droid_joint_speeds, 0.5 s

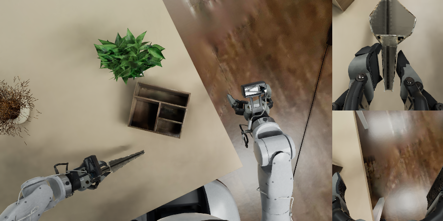R joints -89 -80 93 -125 -77 -2 64, 453 -248 194, 79 11 -61, 12 -99 -2, 121. L joints 27 -1 18 -112 53 -27 14, 234 250 105, 19 -73 -65, -94 -33 8, 20. Camera 335 26 1375, 7 -1 -100, -10 -100 0

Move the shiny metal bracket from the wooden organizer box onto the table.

[0.00, 0.00, 0.00, 0.00, 0.00, 0.00, 0.00, 0.00, 0.13, -0.19, 0.11, 0.28, 0.06, 0.14, 0.25, 1.00]
